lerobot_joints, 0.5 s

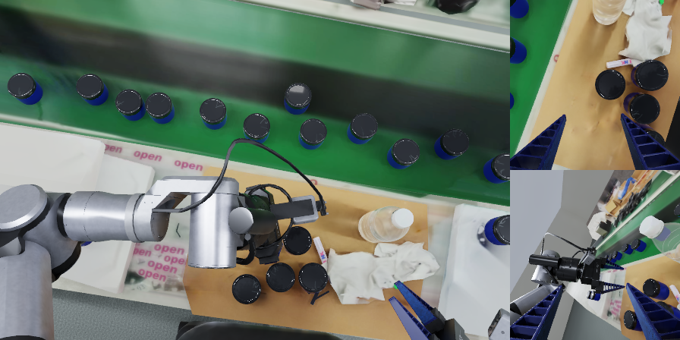R joints 55 -25 -27 -126 -141 68 -132, 174 -233 285, 75 66 -4, 27 -35 -90, 87. L joints -57 34 -59 -119 53 81 77, 277 -42 130, 10 -38 -92, -96 -27 1, 73. Camera 192 -9 1023, 21 2 -98, 9 -100 0
{"right_j1.pos": 55.4, "right_j2.pos": -25.3, "right_j3.pos": -26.8, "right_j4.pos": -126.2, "right_j5.pos": -141.3, "right_j6.pos": 68.2, "right_j7.pos": -132.2, "right_grip.pos": 84, "left_j1.pos": -56.6, "left_j2.pos": 34.1, "left_j3.pos": -59.1, "left_j4.pos": -118.8, "left_j5.pos": 53.0, "left_j6.pos": 81.1, "left_j7.pos": 76.7, "left_grip.pos": 70}

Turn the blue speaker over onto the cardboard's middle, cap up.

{"right_j1.pos": 55.4, "right_j2.pos": -25.3, "right_j3.pos": -26.8, "right_j4.pos": -126.2, "right_j5.pos": -141.3, "right_j6.pos": 68.2, "right_j7.pos": -132.2, "right_grip.pos": 85, "left_j1.pos": -57.1, "left_j2.pos": 38.2, "left_j3.pos": -55.5, "left_j4.pos": -121.6, "left_j5.pos": 57.1, "left_j6.pos": 82.4, "left_j7.pos": 78.4, "left_grip.pos": 72}
